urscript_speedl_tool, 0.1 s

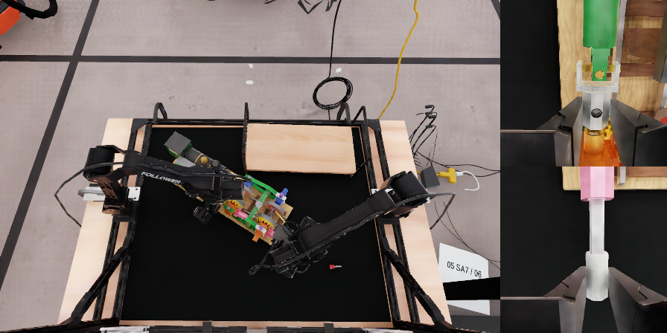R 129 981 162, -10 98 15, 53 -8 84, 15. L -115 980 318, 6 99 14, 54 -15 83, 18. Camera 1043, -1 91 41, 100 1 0

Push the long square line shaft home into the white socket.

speedl(in_tool([0.000, 0.000, 0.000, -0.12, 0.00, -0.03]), a=5) # right
rq_move(255) # right
speedl(in_tool([0.000, 0.000, 0.000, 0.00, 0.00, 0.00]), a=5) # left
rq_move(247) # left
